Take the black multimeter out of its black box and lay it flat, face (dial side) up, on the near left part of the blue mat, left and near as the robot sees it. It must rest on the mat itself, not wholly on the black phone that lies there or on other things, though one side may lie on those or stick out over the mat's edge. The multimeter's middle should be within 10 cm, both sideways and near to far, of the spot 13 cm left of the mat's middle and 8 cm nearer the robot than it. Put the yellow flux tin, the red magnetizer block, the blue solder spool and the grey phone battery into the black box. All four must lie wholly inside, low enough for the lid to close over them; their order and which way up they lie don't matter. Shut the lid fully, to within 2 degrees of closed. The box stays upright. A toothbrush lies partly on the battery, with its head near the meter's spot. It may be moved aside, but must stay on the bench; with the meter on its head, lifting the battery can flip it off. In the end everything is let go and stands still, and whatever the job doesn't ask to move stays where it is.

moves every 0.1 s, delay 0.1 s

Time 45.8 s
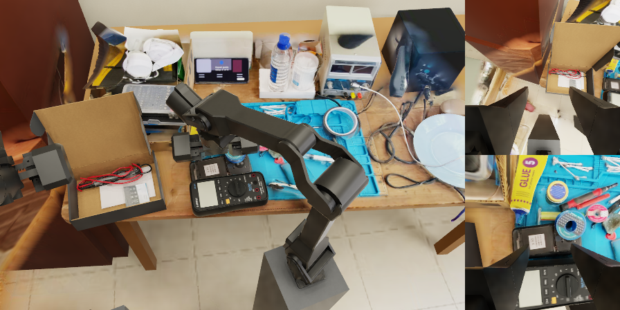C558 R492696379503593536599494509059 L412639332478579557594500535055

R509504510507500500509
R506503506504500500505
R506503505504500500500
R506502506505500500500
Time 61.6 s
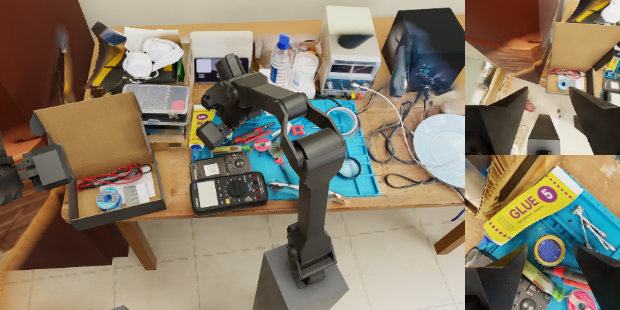C558 R494709404473592527571499571055 L412639332478579557594500535055

R501507499
R500505500
R500504500500500499460
R500502500500499499460
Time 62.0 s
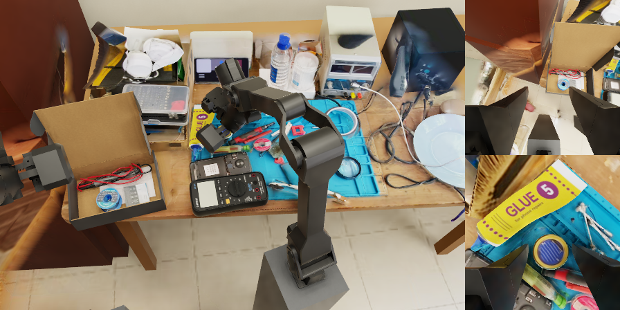C558 R494712404473592528571500570043 L412639332478579557594500535055

R500501500500500500460
R500500500500500500462
R500501500499500500462
R500501500500500500462
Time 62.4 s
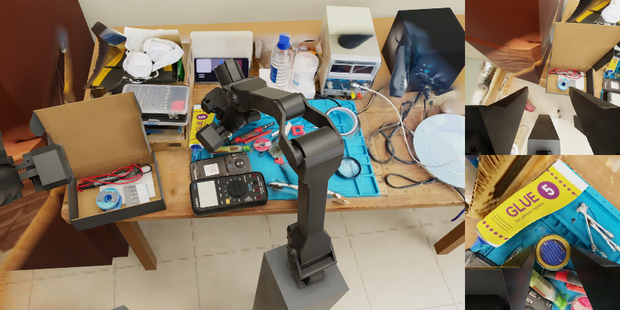C558 R494712404473592527571499571039 L412639332478579557594500535055

R500496500
R501492499
R500489499
R499488501
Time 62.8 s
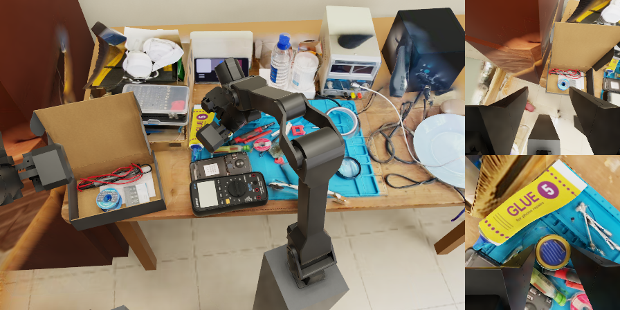C558 R494710404474593527571500570039 L412639332478579557594500535055

R500488501
R500488500
R500488500
R500488501
